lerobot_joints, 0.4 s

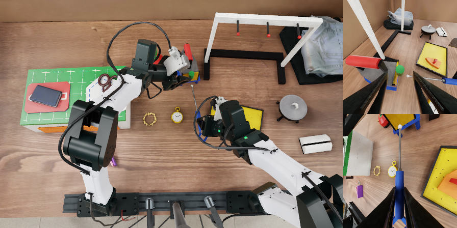R joints 26 76 28 -1 -16 33, 272 -73 80, 46 51 -72, 10 -84 -53, 16. L joints -19 116 76 -6 46 37, 432 -22 134, 23 -84 -49, -96 -26 -1, 50. Camera 25 35 903, 32 0 -95, -2 -100 0
{"right_j1.pos": 25.7, "right_j2.pos": 75.7, "right_j3.pos": 28.3, "right_j4.pos": -1.1, "right_j5.pos": -15.8, "right_j6.pos": 33.3, "right_grip.pos": 17, "left_j1.pos": -19.4, "left_j2.pos": 115.9, "left_j3.pos": 76.4, "left_j4.pos": -6.3, "left_j5.pos": 45.9, "left_j6.pos": 37.2, "left_grip.pos": 52}

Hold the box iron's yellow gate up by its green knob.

{"right_j1.pos": 25.7, "right_j2.pos": 75.7, "right_j3.pos": 28.3, "right_j4.pos": -1.1, "right_j5.pos": -15.8, "right_j6.pos": 33.3, "right_grip.pos": 0, "left_j1.pos": -20.8, "left_j2.pos": 118.4, "left_j3.pos": 76.7, "left_j4.pos": -3.2, "left_j5.pos": 43.9, "left_j6.pos": 34.3, "left_grip.pos": 42}
